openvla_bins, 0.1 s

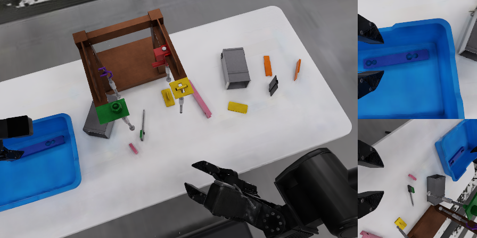R 38 141 618, -58 -15 80, 39 -92 11, 41. L -457 69 719, -5 18 98, 19 97 -17, 45. Camera 817, 0 -35 -94

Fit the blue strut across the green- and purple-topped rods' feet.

128 128 128 128 128 128 101 125 130 130 129 127 124 112
